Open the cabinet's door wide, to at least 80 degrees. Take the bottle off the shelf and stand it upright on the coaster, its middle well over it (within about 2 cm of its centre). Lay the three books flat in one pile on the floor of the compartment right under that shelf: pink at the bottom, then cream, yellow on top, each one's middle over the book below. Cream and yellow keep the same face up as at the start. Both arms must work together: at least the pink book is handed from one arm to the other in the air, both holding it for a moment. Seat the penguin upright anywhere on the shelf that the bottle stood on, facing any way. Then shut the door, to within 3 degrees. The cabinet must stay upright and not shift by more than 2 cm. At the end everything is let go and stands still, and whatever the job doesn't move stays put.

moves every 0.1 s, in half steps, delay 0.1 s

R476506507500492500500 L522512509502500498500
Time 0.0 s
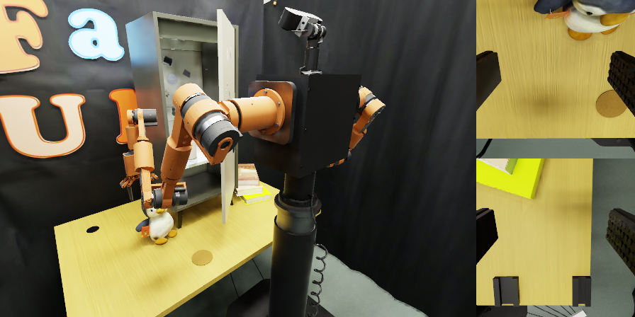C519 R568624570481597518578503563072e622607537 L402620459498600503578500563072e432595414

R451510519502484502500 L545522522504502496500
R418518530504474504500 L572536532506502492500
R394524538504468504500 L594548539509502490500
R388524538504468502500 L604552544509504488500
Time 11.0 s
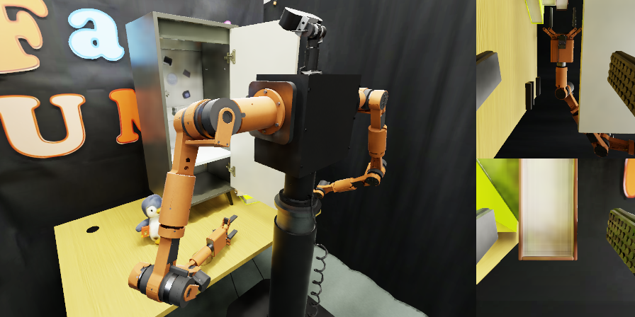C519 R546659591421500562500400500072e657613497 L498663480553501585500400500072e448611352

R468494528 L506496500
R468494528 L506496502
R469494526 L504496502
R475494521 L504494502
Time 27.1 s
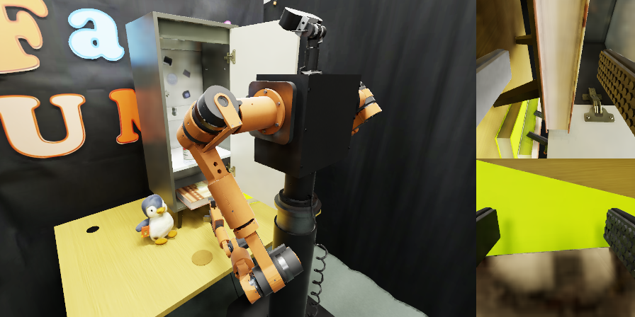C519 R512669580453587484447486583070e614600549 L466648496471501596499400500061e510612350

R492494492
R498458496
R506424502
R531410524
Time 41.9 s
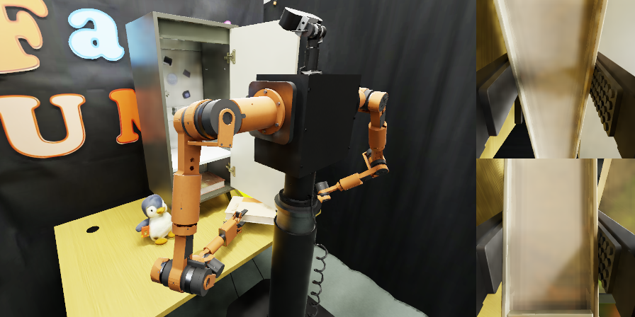C519 R537662509403502477498400501040e670606510 L509661494553500585499400501041e456616361

R502506500500500500524 L498490498
R506510502498500500508 L496486496
R530510508 L485484485500498498490
R551508513 L475486473500496498490e506494458
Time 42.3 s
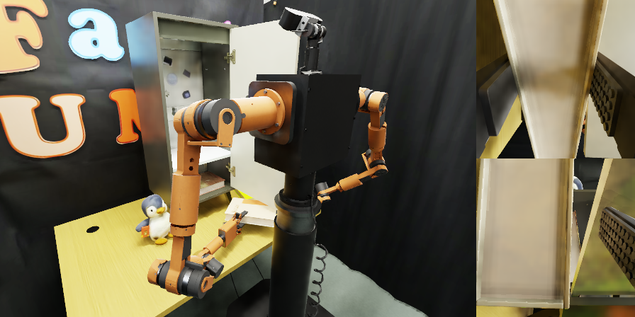C519 R538661509403500477500400499064e671605510 L509662492553503585501400502041e455615358

R577490524 L453490449500488498490e512488433
R601472525 L434496428500482498490
R554478545490520491500 L428500422500482496490
R499488562485540487500 L426500422500482498490
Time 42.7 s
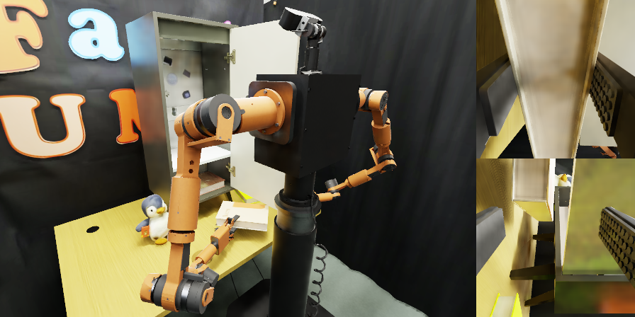C519 R553657515402500480500400500064e680600510 L497662480544503590502400502040e457611344

R454502566477548483500 L428486428500480498490
R428516568469550478500 L430476432500476496490
R420514566465548478500 L442440459500474496490
R422510572465548478500 L457410482500472496490
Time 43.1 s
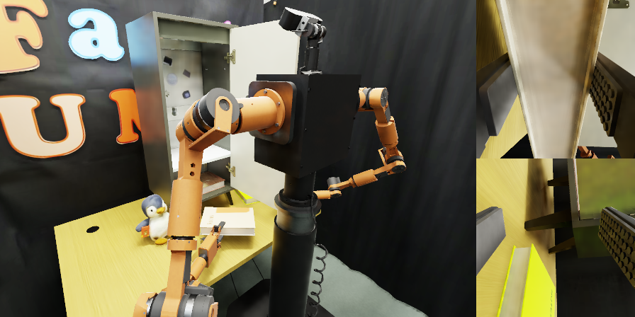C519 R542658530402514514489403520064e682599501 L481658466528503596502400503040e463605328

R420504576465546478500 L475390511502472498490
R418500578465542480500 L488384531500474498490
R416500580463536480500 L478410565502470496490e603514514
R414500579461532478500 L463442592502464496490
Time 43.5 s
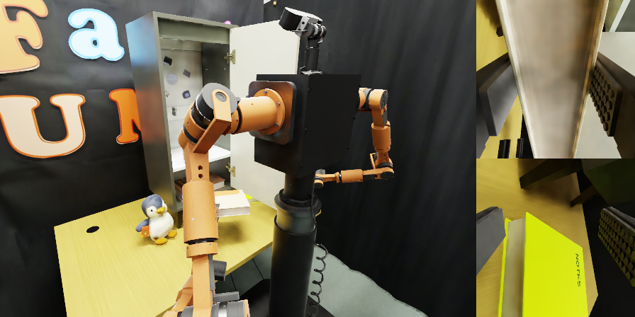C519 R525659547415537539485414548064e668607503 L476636471508503600502400503040e480601319

R413504581457524472500 L452470608500466494490
R414510579454518469500 L448486613502470496490
R426512574452512467500 L446492611504474498490
R439514563448506465500 L446490605504478498490
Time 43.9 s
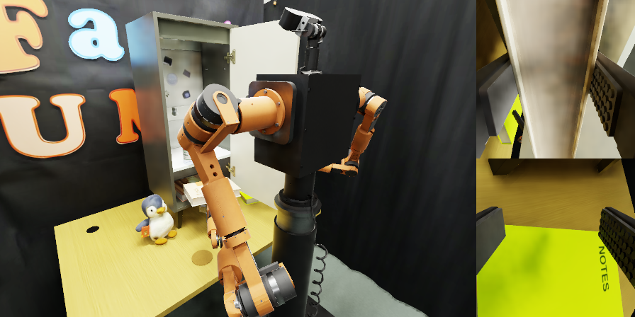C519 R507661563434567534477439576064e639611525 L467633493484504599500400504040e503610339

R445518553448504465500 L453490596504482498490
R446520543448506467500 L461490588504484498490
R459518526461506474500 L468492580502484498490
R471514512475502481500 L470494574504484498490
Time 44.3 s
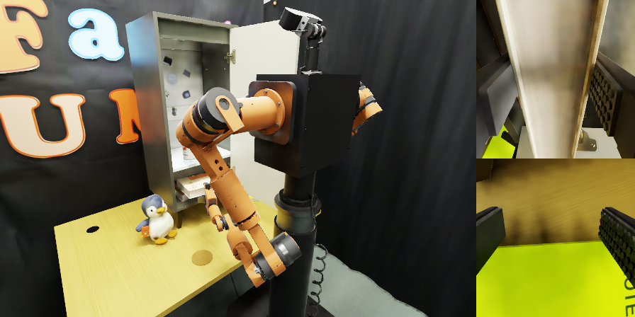C519 R496666574455589506468477592064e608602544 L458633513471504596500400504040e514613364

R488510501487502489500 L482508545504490498490
L491518518
L496518504e480508501
R502504500 L498516502e480508495
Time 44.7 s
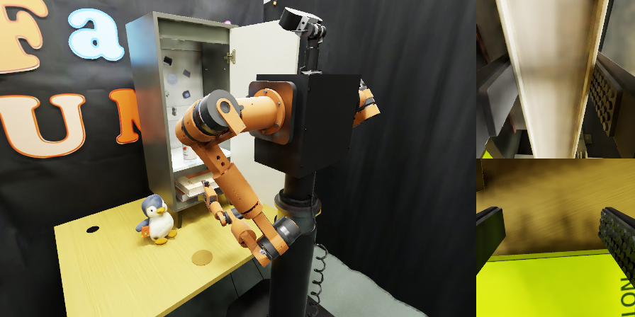C519 R493667575460592499467486593064e598597548 L455635521465502594498400501041e517612376

R502504500 L498512500
L498508500
L500504500
hold
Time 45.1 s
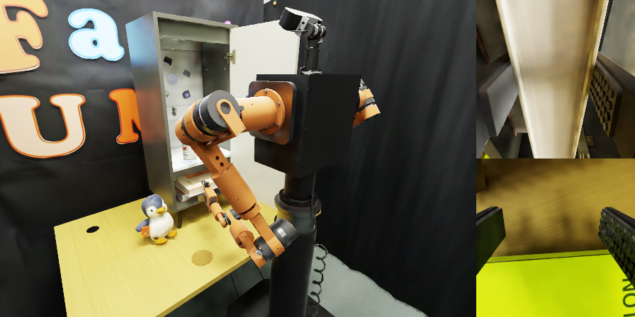C519 R493667575460592499467487594064e597597548 L454636522465500594500400500040e515613377

hold
hold
R502514502500500500508 L500500500500500498523
R502528502500500500508 L500500500500500498523
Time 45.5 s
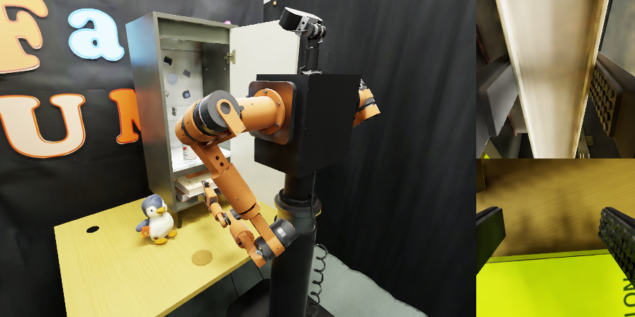C519 R493668575461592499468487594065e597598547 L454636522465500594500400500041e515613376

R502544502500500500506 L502502494500500500521
R500554502 L505502486500500500507
R508544502 L516502457500504498500
R514530503 L528502427502508498500
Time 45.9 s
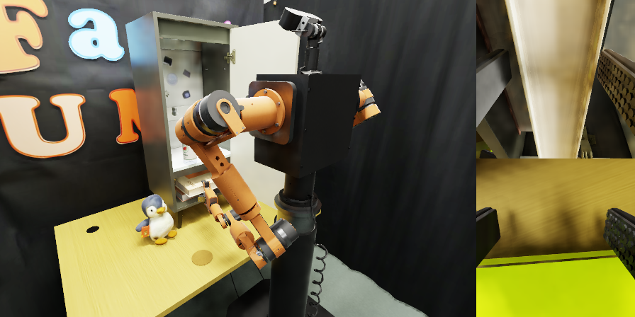C519 R494677576461592499468487594070e597599546 L455637519466500594500400501061e515613373

R530516506500496500500 L526504433500510498500e471502412
R544504506500492500500 L519504449500508498500e472500430
R552502505500490500500 L509502474
R556502505500488500500 L502502492
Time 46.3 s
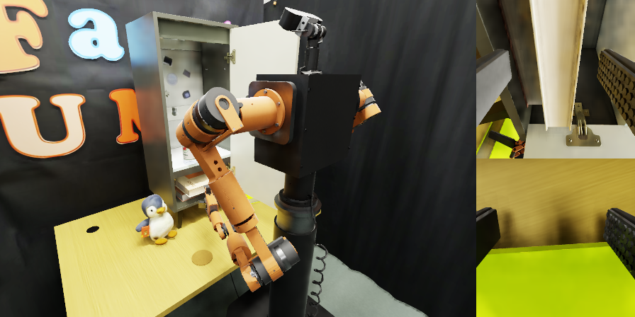C519 R499679576459591497464487592070e603600546 L459637507471500596501400501061e511614359

R558502507500488498500
R558504509500488498500
R556504509500488500500
R557502511500488500500
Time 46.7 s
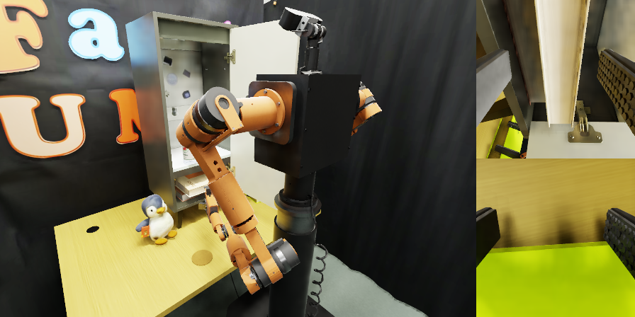C519 R510679578460591494455486588070e612601547 L460638506471500596501400501061e510614357

R557502511500488498500
R557504513500488498500
R553502515500488500500
R553502515500488500500
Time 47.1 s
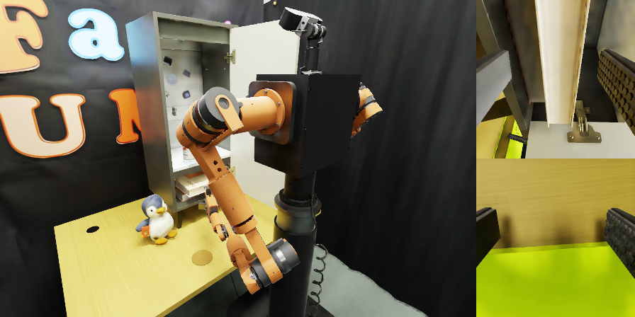C519 R522679580461591490446486583070e621601549 L460638506471500596500400501061e510614357

R551502515500490498500
R547500517500490498500
R545502516500490500500
R539502516498492500500 Le490502495
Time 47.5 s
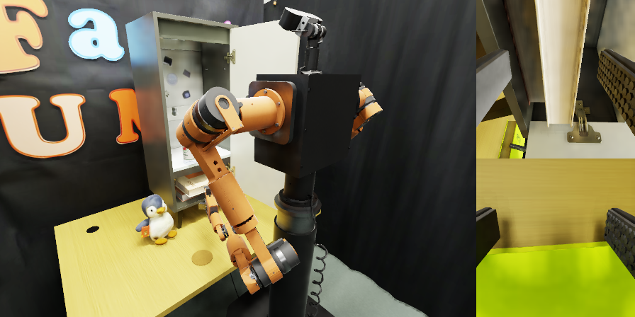C519 R532679583462591486439486578070e627599551 L460638506471500596500400501061e510614357

R533502514500494498500 Le488502495
R524500509
R506496498
R493492490
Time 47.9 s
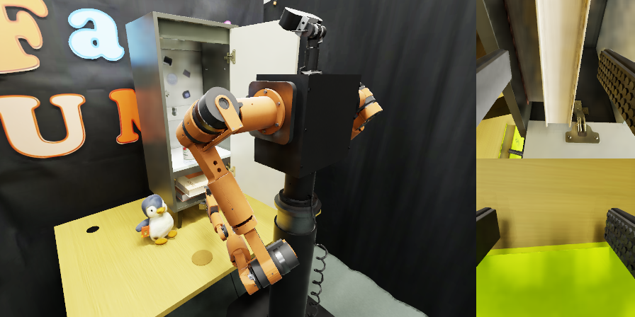C519 R538680585463592485436486575070e631598552 L460638506471500596499400500061e510614357

R498458496
R506426504
R529412528
R548404547
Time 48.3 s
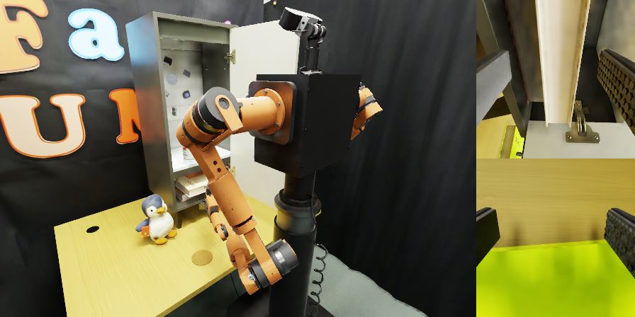C519 R540670585464592484436488575070e633596554 L460638506471500596499400500061e510614357

R544424544
R534446534
R519474519
R506494506
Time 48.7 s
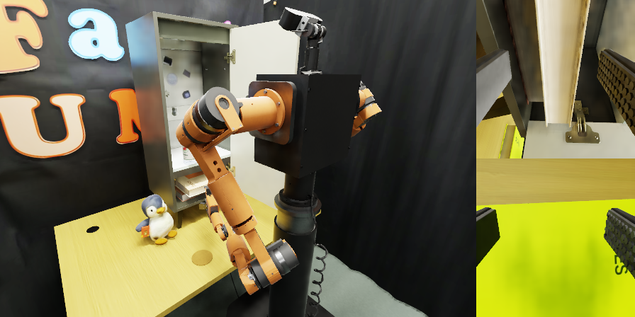C519 R548656593464592485436488576070e638590559 L460638506471500596499400500061e510614357

hold
hold
R510504509510500501500 L500500500500500500460
R521508517520504501500 L500498500500500500460
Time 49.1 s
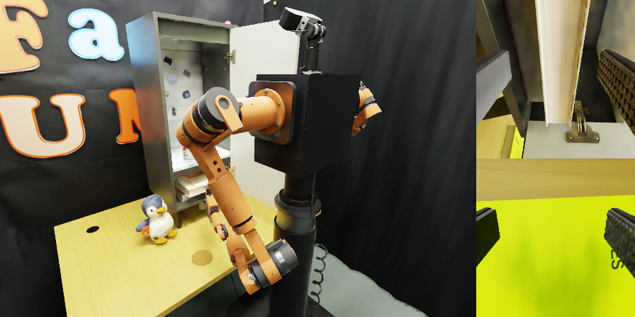C519 R549655594464592486436486575070e640590559 L460638506471500596499400500056e510614357

R537516526532510502500 L500500500500500500460
R548520533542512502500 L500500500500500500470
R556520533544512502500 L506500508498500500488
R558518533544512502500 L511500515
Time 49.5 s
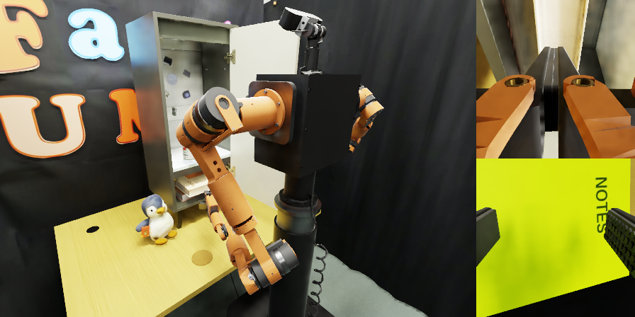C519 R556657600462591514442465574070e655591552 L460638506471501596499400501000e510614357

R564512536546510504500 L517500521
R568508536546508506500 L520498529498500500500
R574506532544504510500 L522498531
R576502530544500510500 L522498531496500500500
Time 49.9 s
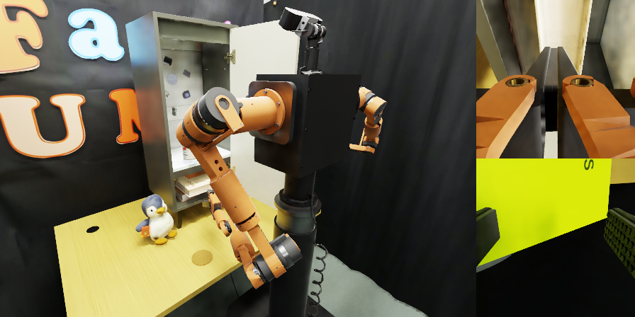C519 R569659609459578547450438561070e674590540 L464638511471502596499400502000e513613362

R573506522538494510500 L514498531
R565510514534488510500 L508498530
R560518507528486510500 L494500530
R550524497521482511500 L481500527
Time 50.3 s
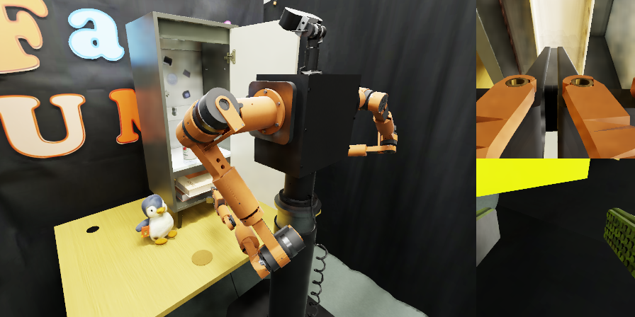C519 R583660614450558564455419538070e689584527 L467638518472504596499400504000e517613368

R543526488519482513500 L474498529
R537532482515482513500 L472498531
R530536472511482515500 L472498531
R524534467511484519500 L474498531
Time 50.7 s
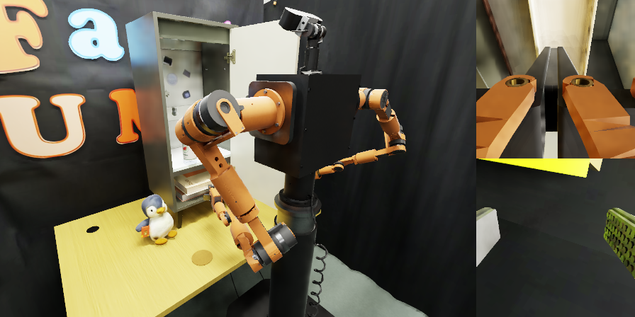C519 R592666612436543563460411520070e693583520 L462638524472504596500400504000e513614374

R514536461509484521500 L481498523
R506536454507482520500 L487498515
R497538450503480522500 L496498494
R489540447499478524500 L505500476
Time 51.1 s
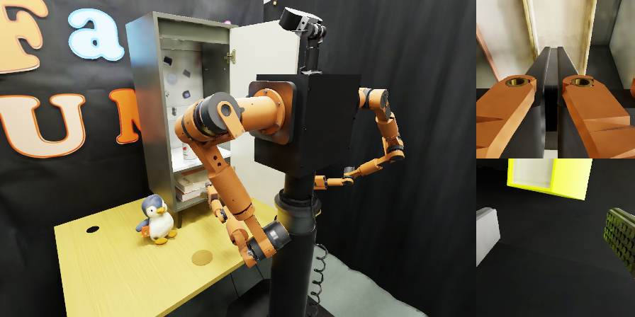C519 R596675602422529556472405510070e689590516 L458637528472504596500400504000e509615377

R490532459497480516500 L513500439502504500500
R492526472495484510500 L521502407504510500500e446510383
R495514486498490504500 L539520400502524500500e385510364
R494502498 L555532403502536496500
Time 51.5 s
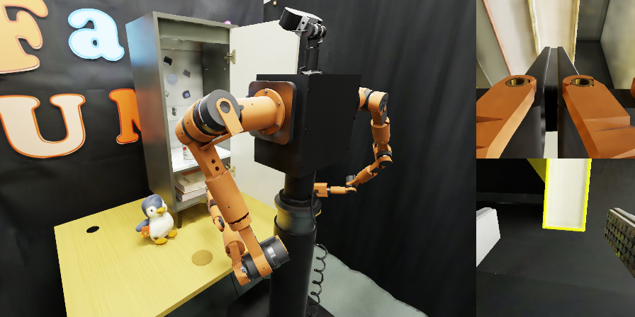C519 R595681594413522544481402510070e680597519 L462637515478501597500400501000e501616362

L567548415502544502500
L578558430500548502500
L578560434500548502500
L580560436500550502500
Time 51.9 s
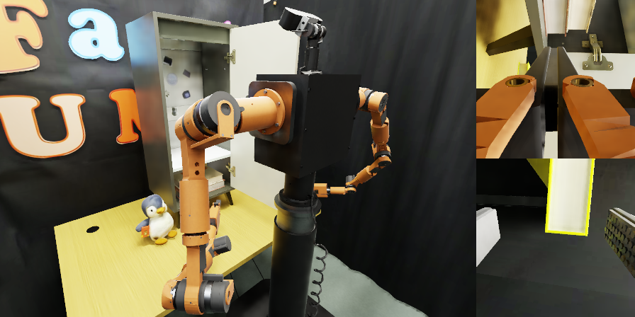C519 R594682594413522543481402510070e679597519 L478648497510500599499400500000e465613345

L580560436500550504500
L577556438500548504500e421482550
L559544451500538502500e464494540
L544530464502528502500
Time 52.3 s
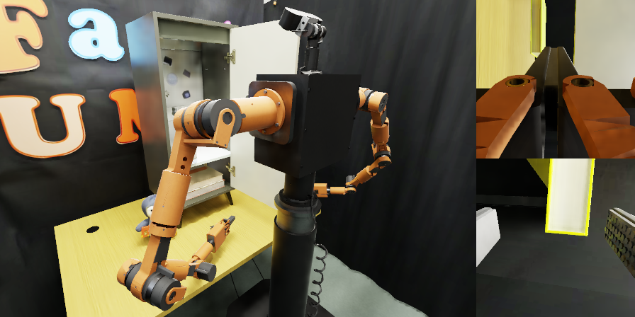C519 R594682594413522543481402510070e679597519 L495661483545501589500400501000e441608352

L523514483502514500500
L504502498
hold
hold
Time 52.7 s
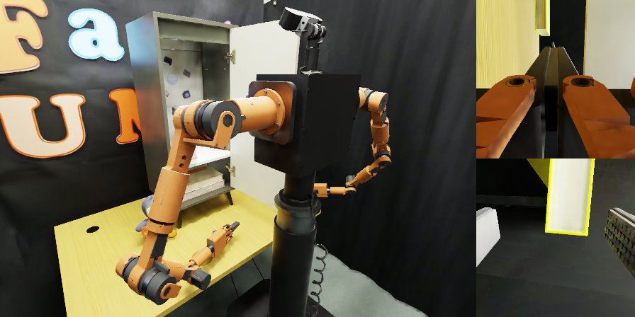C519 R594682594413522543481402510070e678598519 L499664480553501585501400501000e439608356

hold
R492500504 L498500500500500500540
R481500511500498500500 L500500500500500500540
R469500518500496502500 L500500500500500500540
R461498522500494502500 L500500500500500500540e525508485
R459498520 L500500500500500500528e533510482
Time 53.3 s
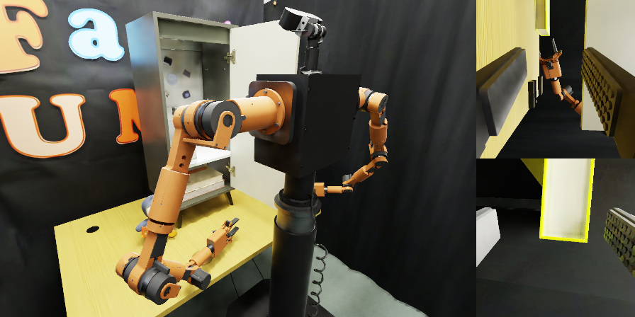C519 R589681597411521541481402510070e676599522 L498663480553501585501400501046e439608356

R461498518 L504500500500500502515
R463500516 L504500500
R465500516
R463500516 Le525508489
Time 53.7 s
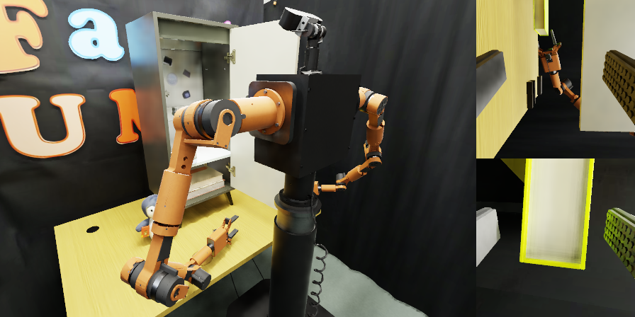C519 R581681601411521540481402509070e671600525 L499663480553501585501400501067e443610354

R463500516 Le529510488
R469498512
R477498509
R490500505
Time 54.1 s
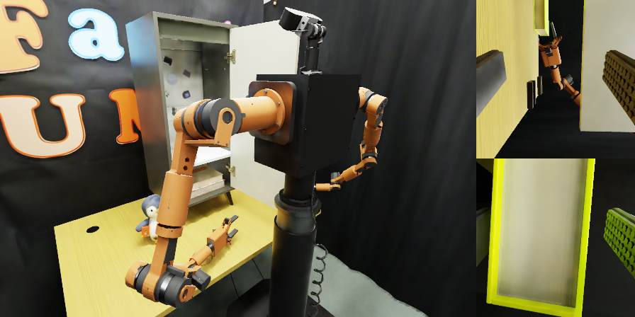C519 R575681604411521540481402509070e667602527 L499663480553501585502400501067e446610352

hold
hold
hold
hold
R500500500500500500460
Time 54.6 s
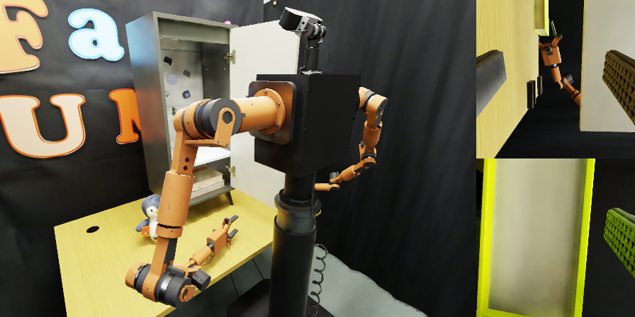C519 R574681604411521540481402509070e666602528 L499663480553501585501400501067e446610352

R500500500500500500460
R500500500500500500460
R500502500500500498460
R500502500500500498460
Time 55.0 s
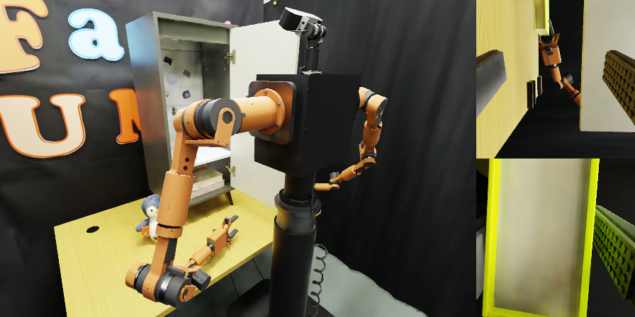C519 R573681604411520540482402509051e667602528 L499663480553501585501400501067e446610352

R502500500500500500460
R502490500502500502490
R502480498502500504490
R506466498504500508490
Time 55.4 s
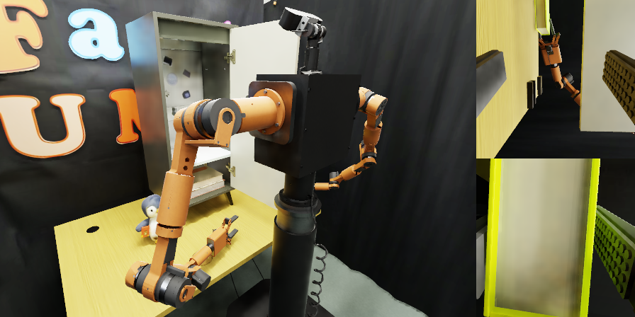C519 R573679604411520540483402509049e667602527 L499663480553501585501400501067e446610352

R508454498507500510460
R515446483507496512460
R524442469507490514461
R540448436503478514461
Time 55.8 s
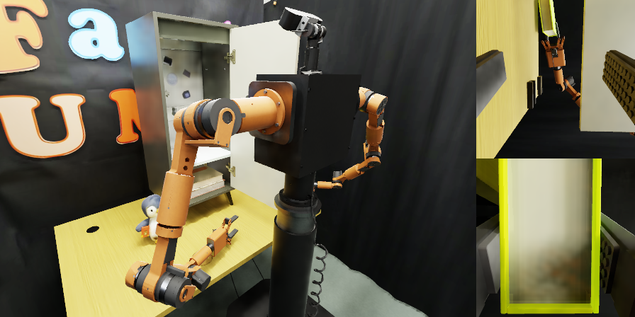C519 R577672601409513539488401504039e672600526 L499663480553501585501400501067e446610352

R549450407501468512461
R530462391501466510490
R506470386502468508490
R476478387502472506490
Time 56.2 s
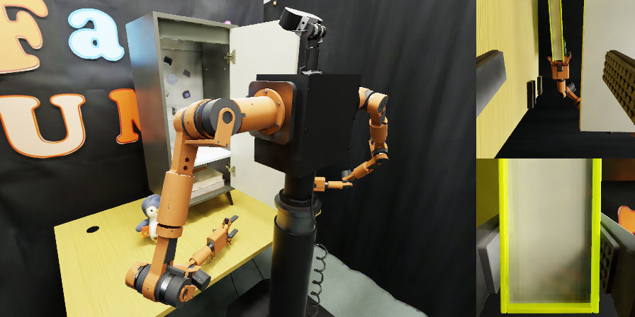C519 R584663580402505518495400501039e679595524 L499663480553501585501400501067e446610352

R456488389500474504490
R442494395498478504490
R436498396500480502490
R431498400500482502490
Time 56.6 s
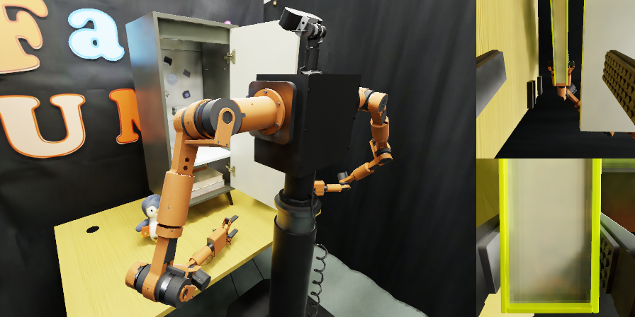C519 R574662557400503499497400500039e681595522 L499663480553501585501400501067e446610352

R431498404498484502490
R431498410498488502490
R429496414500490502490
R428494418498494502490
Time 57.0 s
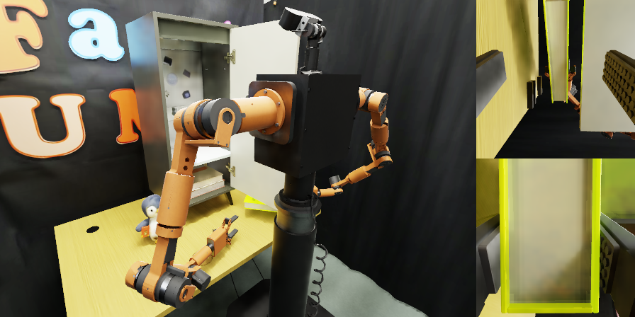C519 R559662537401503488497400499039e679598518 L499663480553501585501400501067e446610352

R428494420
R434494428
R437494435
R449494447
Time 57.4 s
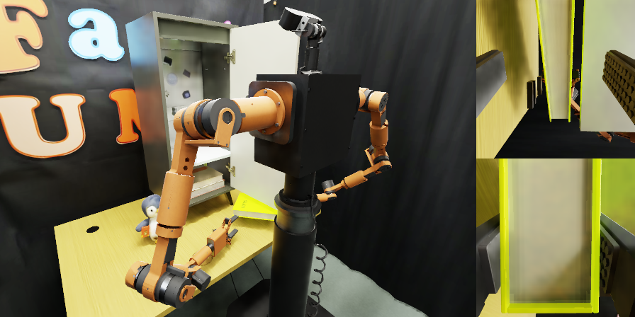C519 R544663521401503487497400500039e675602513 L499663480553501585501400501067e446610352

R460492458
R475494475
R485494483
R492494492
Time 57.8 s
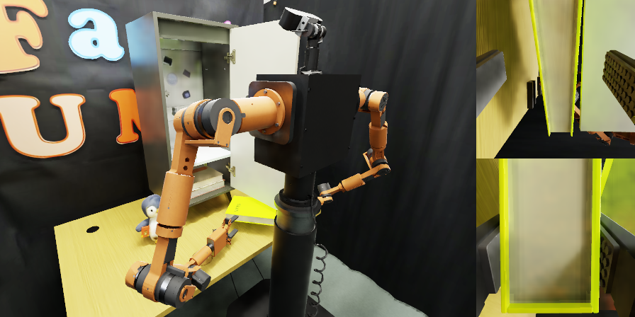C519 R537662513401503487497400500039e672605509 L499663480553501585501400501067e446610352

R496494498
R498494500
R500494498
R500494498
R498492498
R498492500
R498494500
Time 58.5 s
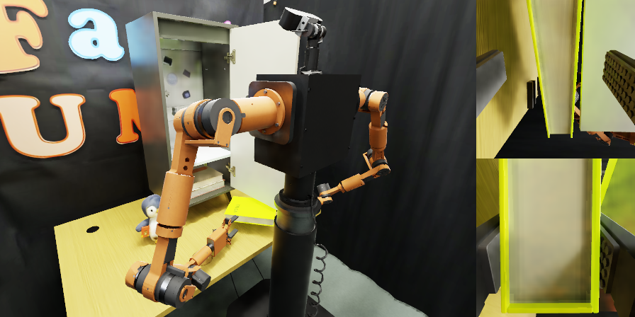C519 R536662512401503487497400500039e672605509 L499663480553501585501400501067e446610352

R500494498
R500494498
R498494500
R498494500
R500494498
R500494498
R498494498
R498492500
R500492500
R500494498
R498494500 L508500508
R498494500 L515500517
R500494498 L524498529
R500494500 L532498540
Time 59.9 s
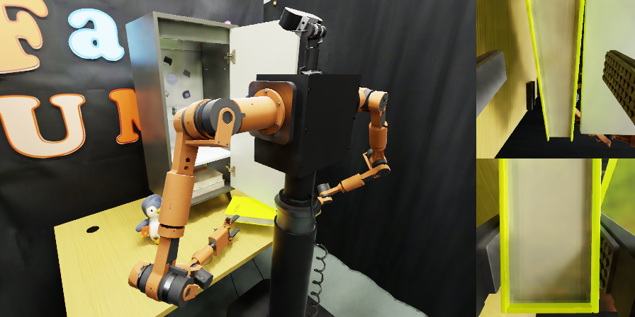C519 R536662512401503487497400500039e672605509 L501663483553501585501400501067e448612354

R498494500 L530498542
R498492498 L526500539e535516528
R498492498 L518500531e533514522
R500496500 L515498523
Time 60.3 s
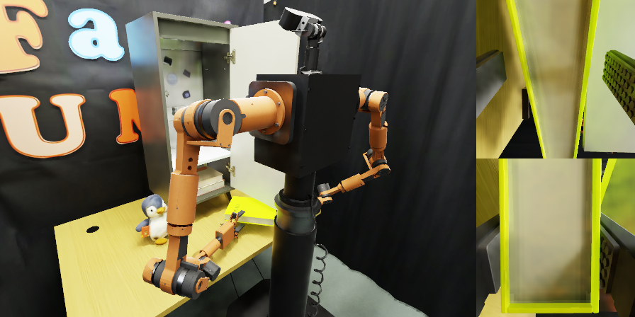C519 R536662512401502487498400500039e672605509 L507663491553501585501400500067e453614360

L507498510
R498496500
R498496500
R500496500
R500496498
R500494498
R500496500
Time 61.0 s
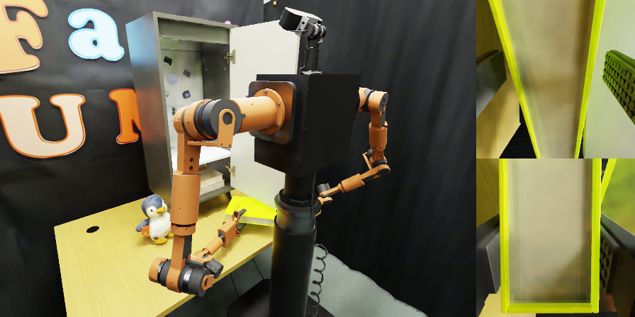C519 R536662512401502487498400500039e672605509 L509662493553501585501400500067e455615361

hold
L500500500500502500460
L500500502500502500460
L500500502500500500460
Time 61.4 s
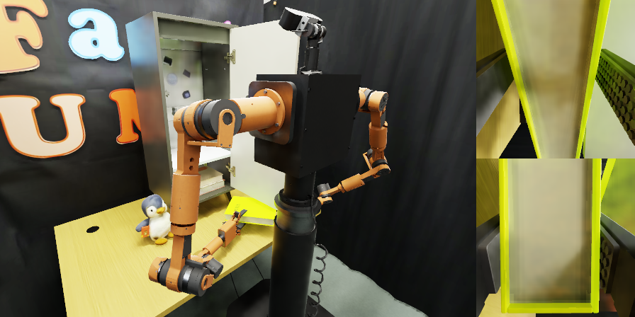C519 R536662512401502487498400501039e672605509 L509662494553501585499400501048e455615362

L500500500502500500461
L500502498502500502462
L500502500500500502462
hold
